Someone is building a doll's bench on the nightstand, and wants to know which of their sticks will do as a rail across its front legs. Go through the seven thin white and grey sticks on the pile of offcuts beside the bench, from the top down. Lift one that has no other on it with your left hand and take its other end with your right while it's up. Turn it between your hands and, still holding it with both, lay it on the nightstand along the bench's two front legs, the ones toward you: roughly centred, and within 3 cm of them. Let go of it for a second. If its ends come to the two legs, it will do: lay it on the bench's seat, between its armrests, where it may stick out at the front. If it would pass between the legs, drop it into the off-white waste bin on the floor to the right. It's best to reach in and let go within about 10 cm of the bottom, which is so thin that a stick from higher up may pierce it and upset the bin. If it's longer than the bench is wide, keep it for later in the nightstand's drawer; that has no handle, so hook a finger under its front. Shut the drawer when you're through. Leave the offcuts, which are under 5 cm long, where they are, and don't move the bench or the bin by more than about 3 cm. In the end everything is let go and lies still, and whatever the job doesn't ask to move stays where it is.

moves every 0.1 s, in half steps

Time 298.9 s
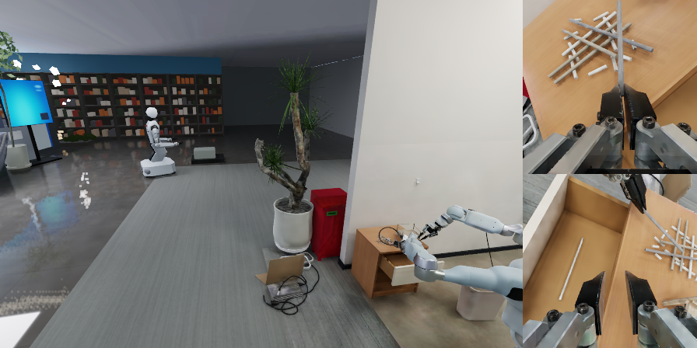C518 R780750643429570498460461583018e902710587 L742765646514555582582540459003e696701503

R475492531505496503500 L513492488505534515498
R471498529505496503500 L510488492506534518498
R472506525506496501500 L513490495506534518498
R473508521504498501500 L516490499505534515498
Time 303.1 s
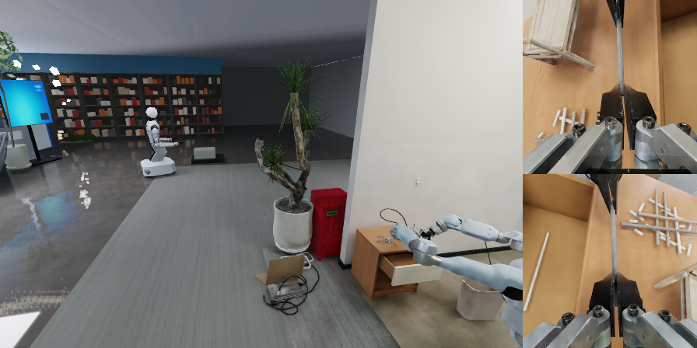C518 R778765654422561510481461590003e902722584 L763762650550567555515556418003e705692523

R552516505485530513498 L547508529485530513498
R550516507485532513498 L548510533485530513498
R551516511487532514498 L549510537485530513498e580514595
R542522523492520510498 L540520543490520508498e575528580
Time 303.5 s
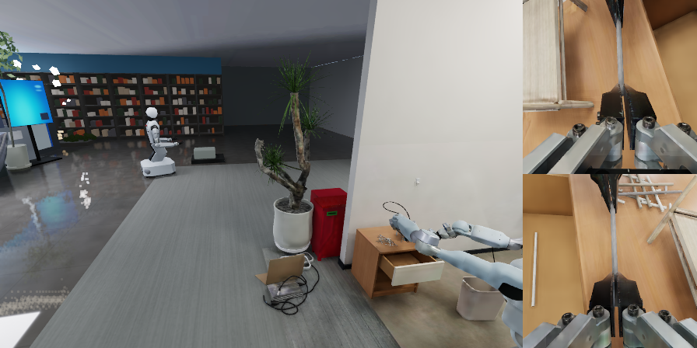C518 R789769657420556522505470595003e914729579 L773764656553577536491547412003e719691541

R528524531495510505498 L527524547496508501498
R518522529495506503498 L516524538498504500498
R508512518 L507514526
R500512510 L499516516
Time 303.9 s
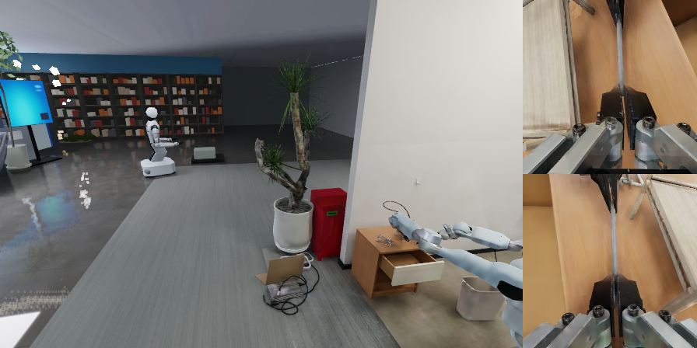C518 R793773662420555524509472595003e914731578 L777768662554578532487546412003e729696550

R497516505 L494520511
R498514502498500489498 L494524507498498489498
R498508498498500479498 L495524503498498479498
R497504497499498484498 L494518501499498484498
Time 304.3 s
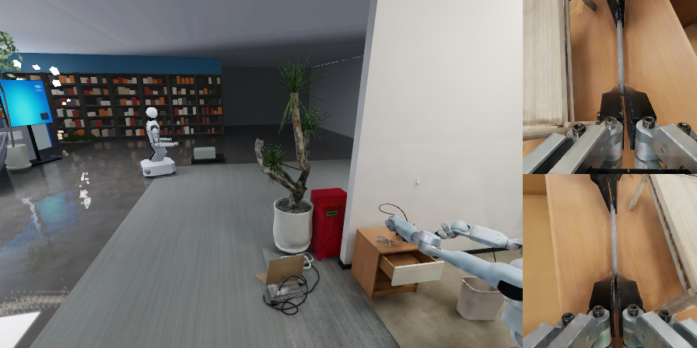C518 R793774663425561524507472596003e912728580 L777771663560573532491547412003e730701551

R498504498501498486498 L496516501499498485498
R499504496500500482498 L496518499498498483498
R499504496500500482498 L496518501498498483498
R498504498499498484498 L496516501499500485498
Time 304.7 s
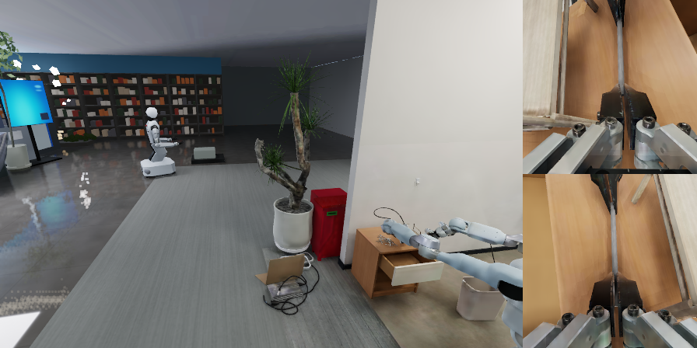C518 R793774663432569524504471595003e909724582 L777773663568566532496547412003e732706552

R498504498499498485498 L496516501499498485498
R498504498498500491498 L496512501500498492498
R499504496 L496510501
R499504496 L498508500
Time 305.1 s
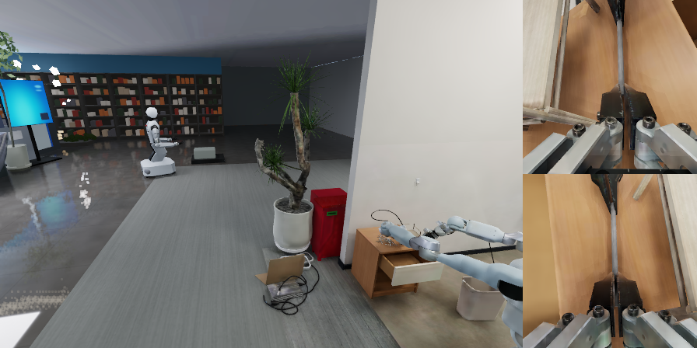C518 R793774663436573524503471596003e907722583 L777774663571562532498547412003e733709552

R499504496 L496508499
R499504496 L496508499
R499504496 L496508499
R499504496 L496506499
R499504496 L496506499
R499502496 L496504499498498500514
R499500496 L496500499498498500514
R498498498500498500515 L497498497500500500511
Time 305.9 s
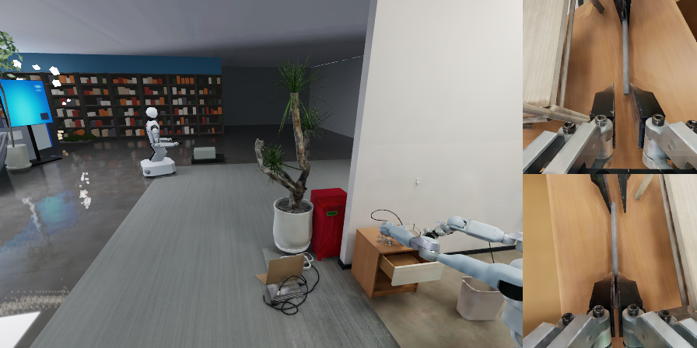C518 R793774663436573523502471596004e907722583 L777773664572562533500547412013e733709552

R498498500500498500515 L499498496500502502505
R500496502500500500511 L499500496
R502494502
R502496502
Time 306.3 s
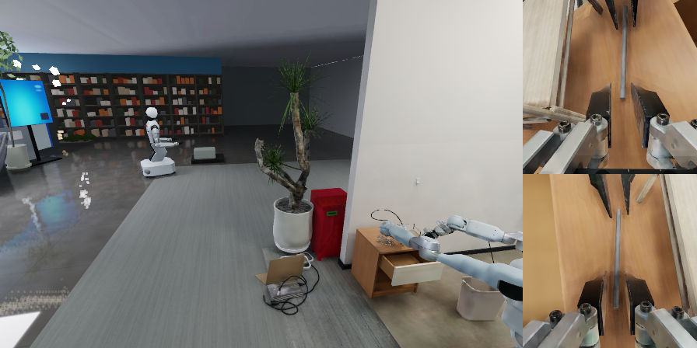C518 R793774662436573523502472596016e907721584 L777773664572562532499547412016e733709552

R502496502
R501496504
R501496504
R501496504
R501496504
R501498504
R501498504
R501498504
hold
R501506504 L492482492498496500500
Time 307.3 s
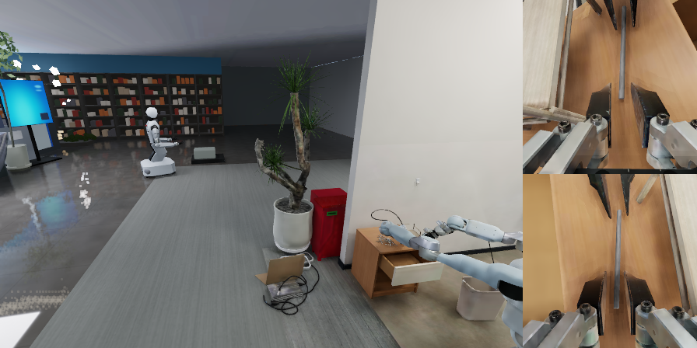C518 R793774663436573523502472596016e907721584 L776772663571563532499546411016e732708551

R501512504 L483464484498492498500
R502512502 L483452484501490496500
R500510500 L492454482499490496500
R500510498500500500484 L497468487499484494500
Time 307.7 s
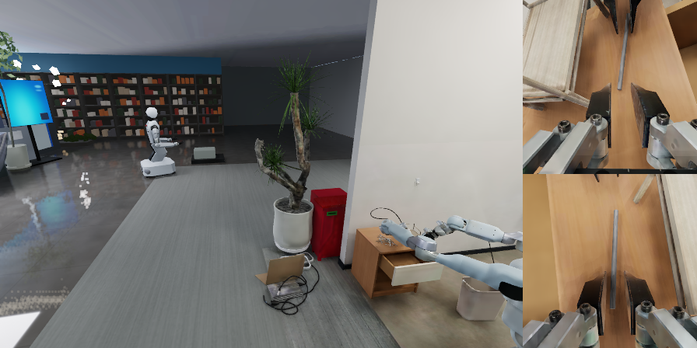C518 R793774663435573523502471596012e907721584 L772765660569562538509545411016e721703544

R502510498500500500484 L495480495497478493500
R502508498498500498492 L496492491495478493500
R500506498 L501488496497478493500
R501478486 L498488498497476493500
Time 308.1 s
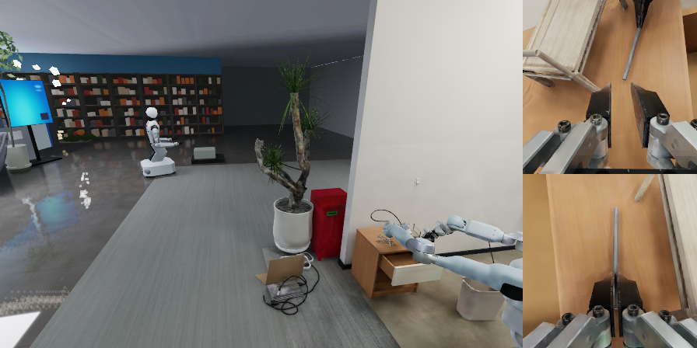C518 R793774663436573523502472596003e908721583 L769764660563560548527541413016e713702535

R500450471e525470499 L498488498498476491500e471510463
R543448462499500496498e555462490 L497492495498476491500e473514463
R586464463498500491498 L497494497496474491500
R610480465494502489498 L500496498496474491500
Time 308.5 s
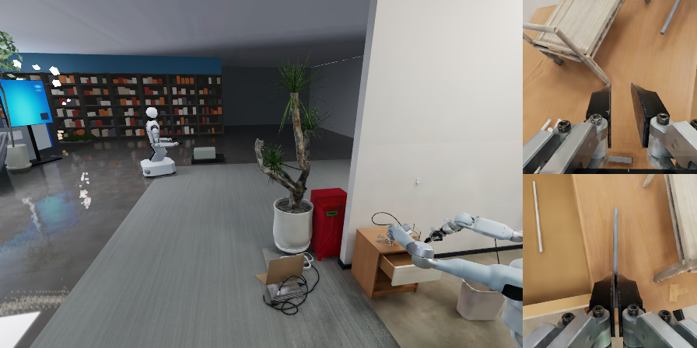C518 R806768656440577522502474597003e918716580 L766763660555559558546537419016e708703528

R605478461494500489498 L498494498498474491500
R603478461496500489498 L497498497496474491500
R604482463496500489498 L497498497496474491500
R602494457495500487498 L496496499496474491500
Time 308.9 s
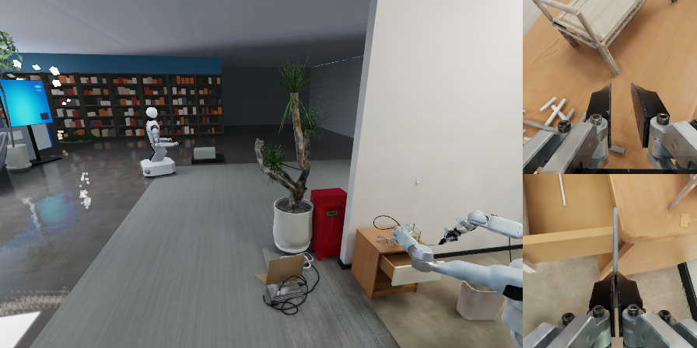C518 R828766648447583519501479598003e933710573 L763762660546558567563532429016e705704523

R602502455495502487498 L494498499496474491500
R597516448495502487498 L494498501496474491500
R595524447493502486498 L494498499495474493500
R588534442493500486498e549480451 L492498500495474493500
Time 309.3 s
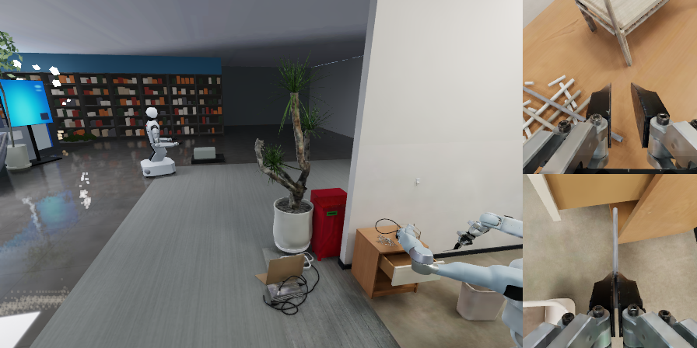C518 R850770638457589515501484599003e945707563 L760762661534559573578526443016e703705520

R588540443495500487498e548482449 L492498500496474491500e497520493
R585546441493500486498 L489500502496472491500e499518496
R585546441493502486498 L491500502496472491500
R583546440493502486498 L491500502497474493500
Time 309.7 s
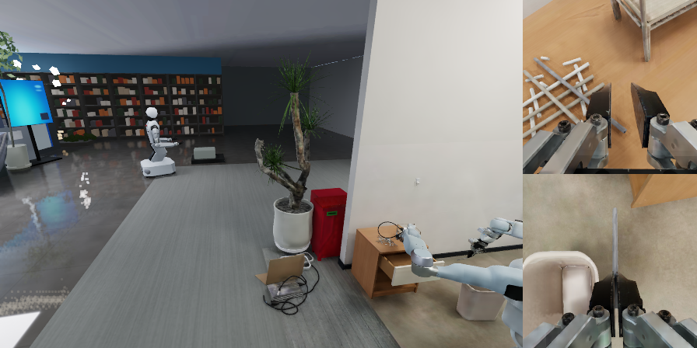C518 R868780627467594511501488599003e954705552 L756763661521560577589520460016e703708520

R585550439491502486498 L491500502497474493500
R583550438491500486498 L493502503496474491500
R585548439493500486498 L493500505496474491500e507490516
R583550440493502486498 L489502504495472493500e508484518
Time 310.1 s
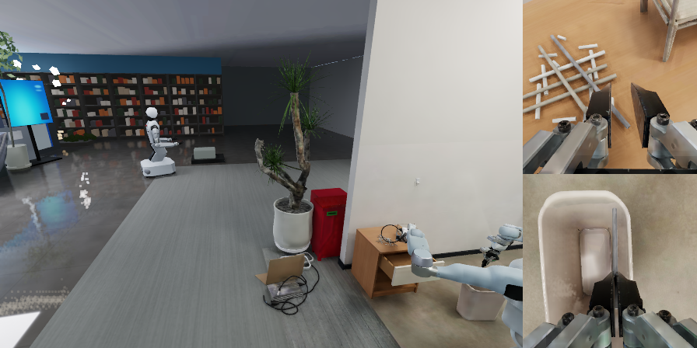C518 R887790615477597507502494600003e961704542 L753764662509562578597513478016e704709521

R583554440493502486498 L485498505495472495500
R564574450492500488498 L489498506495474493500
R547592461492500488498 L488500508495474493500
R523608478493500492498 L487504505495472493500e513488523
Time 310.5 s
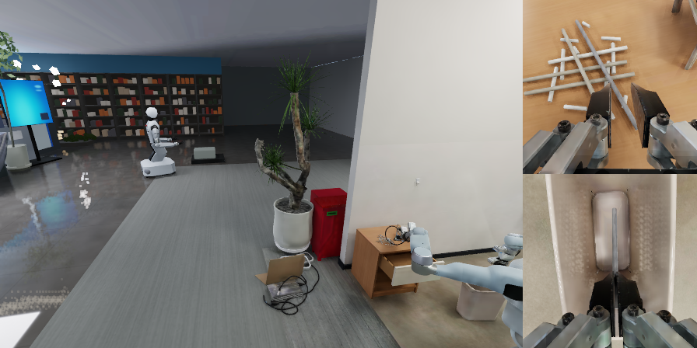C518 R899807606486599503502498600003e963705538 L749764662496564576600508498016e707709526

R506616491497500495498 L484504507496472491500e515482526
R499618496497502495498 L480498508497474495500
R497618495495502497498 L480498508497472495500
R496618499 L486500507497474493500
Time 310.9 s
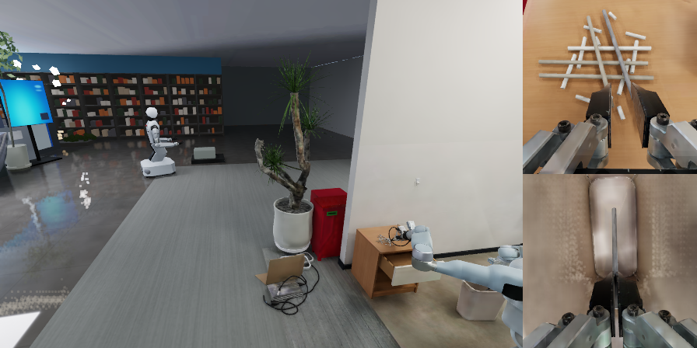C518 R899830606488599501502499600003e958712545 L745764663484567573598504517016e710708530

R500618500 L487502505495476493500
R500608498e472556525 L485504503495478493500e516490522
R500598498e473556519 L489502506497482493500e514488519
R498580502 L487498505498484498500
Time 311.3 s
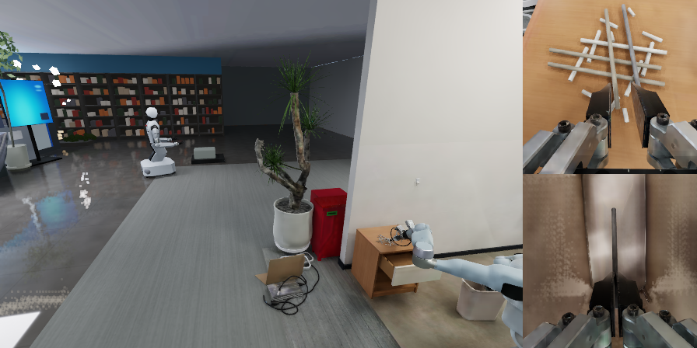C518 R898852606489599500502500600003e953722551 L743765664477570568595501531016e713707534

R499568504 L489500504498484498500
R499550504 L495500503499488496500
R500538502 L495500503499490496500
R498518502 L496500501498494498500
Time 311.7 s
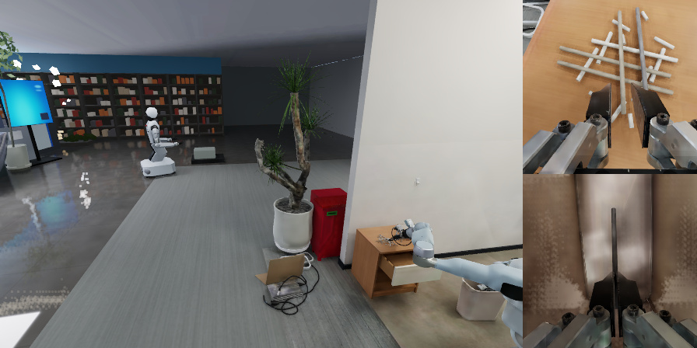C518 R898861606489599500503500600003e949727553 L741765664473570566592500538016e714707536

R497504503
R497498503
R495498503
R495498503
R495498503
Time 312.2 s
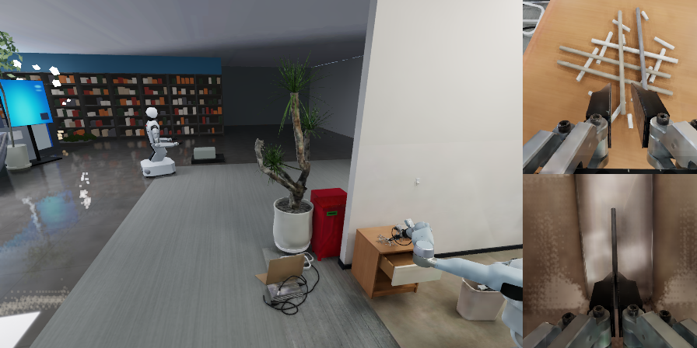C518 R898862606489599500503500600003e949727553 L741765664473571565592499539016e715707537

R495498503
R497498503
R497498503
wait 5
R500500500500500498517 L500520500
R500500500500500498517 L502538500
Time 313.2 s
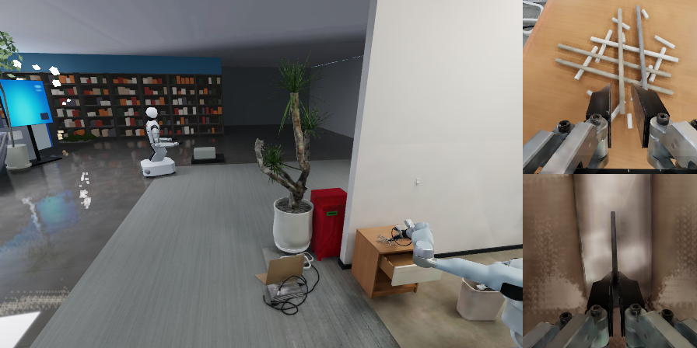C518 R898861606489599500503500600005e949727553 L741766665473571565592499539016e715707537

R498500500500498500513 L502542498
R500502498 L502532498
R500452498 L500516500
R502404498 L500508500
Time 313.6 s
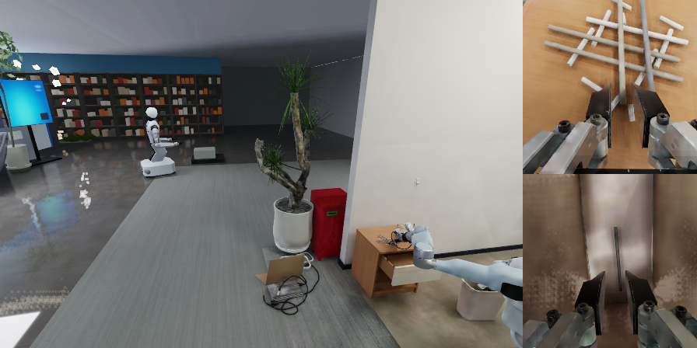C518 R899856606490599499503501600018e951724552 L742773664473571565592499539016e715710537

R497376505 L500502502500500502484
R491376504 L500500502500500502484
R491378504 L498500502502500500491
R493378505
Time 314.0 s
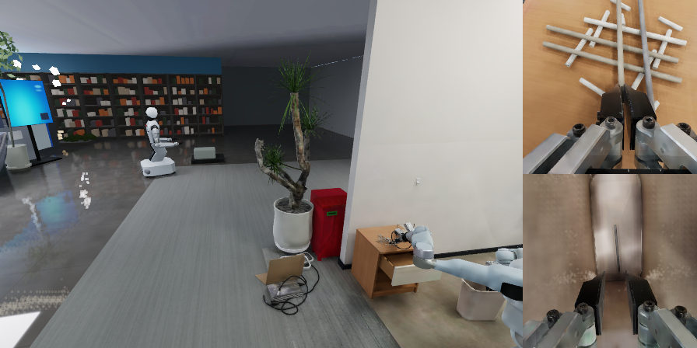C518 R899831606489599499503501600018e957714546 L742773664473571565592499539003e715710537

R495376505 L498476500
R495376505 L500452500
R492376508 L499458487503512507498
R488378510 L498480473506524511498
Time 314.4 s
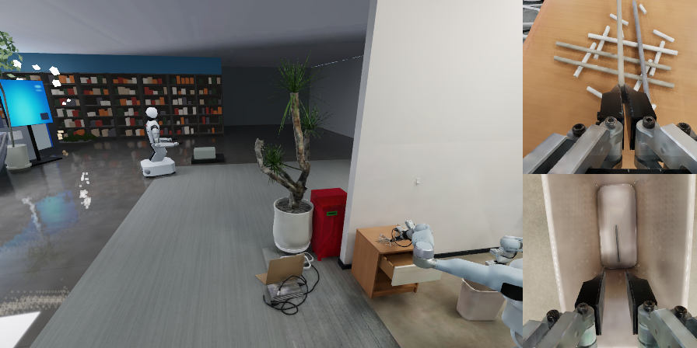C518 R898807606489599499502501600018e961707541 L741767663474569567594502534003e713708534

R465386521505496505500 L498504461505530513498
R445396529506492510500 L502504462505530515498
R424412537508488512500 L502504464505528515498
R411426542509488514500 L503500466505530513498
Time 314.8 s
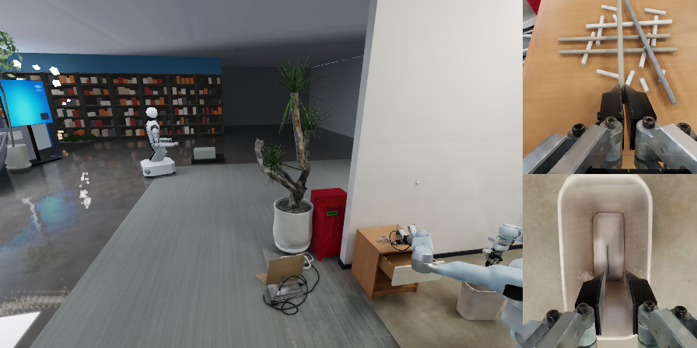C518 R886787611483598502496497600018e959704545 L741768656482564575598512513003e705707523

R407432543507488514500 L499498467505530513498
R411434544507488514500 L497498469505528513498
R408434545507486514500 L499498469505528513498
R411434544507486514500 L498496471505528515498e479476455
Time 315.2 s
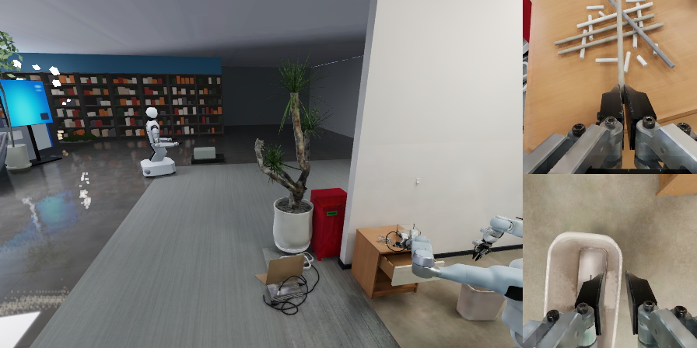C518 R866774619473596504487492599018e952704555 L740768649492560580597522493003e700704513

R408434545507488516500 L498494473505528515498e483474457
R410434546507488516500 L497492477505528513498
R408436545507488514500 L494494478505528513498
R405438543507488514500e451472549 L496494479505528513498
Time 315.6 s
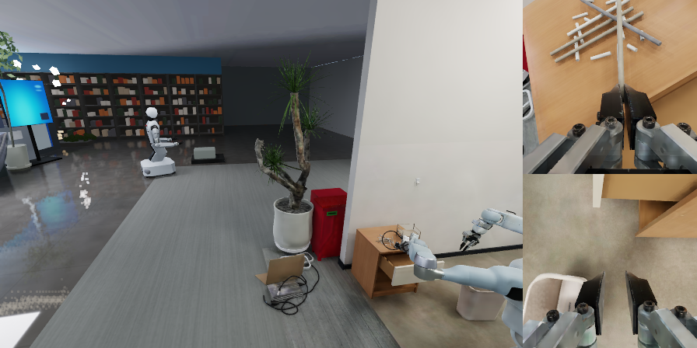C518 R847761628462592505479486597018e943702566 L740767645503557582591533474003e696701505

R401446540507486516500e447470546 L498492481505526513498
R405454543509486514500 L497490485505526513498
R399464539507486514500 L501488488505528513498
R392466536507486516500 L498488491507528514498
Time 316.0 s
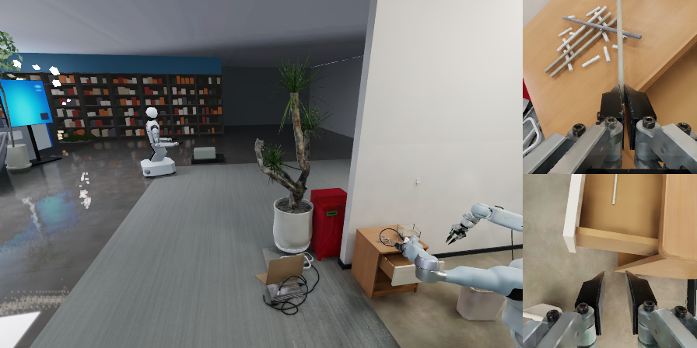C518 R825752635451587506470477593018e931699575 L741766641515555582579543457003e695699499

R390476535506486518500 L499488496507526514498
R390484533506486518500 L501490496505526515498
R389490531506486518500 L506486501505528515498
R387490531506486518500 L505486505505526513498
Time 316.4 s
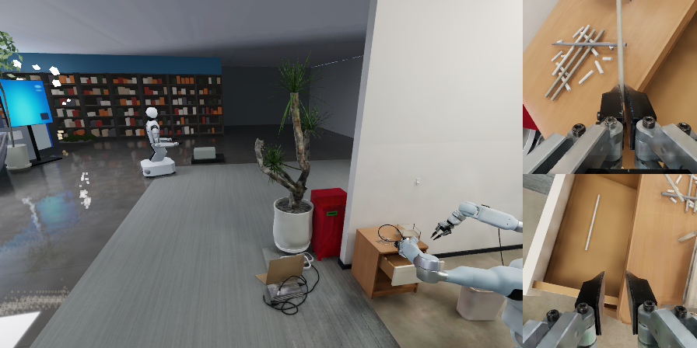C518 R801748642440580504463468587018e916701583 L743764640526554580564553444003e695698498

R389494529507486516500 L508488508505524513498
R389492531507486516500 L512488509505524513498
R399504529505488515500 L512486509506522511498
R412516530503490513500 L510488510504520511498
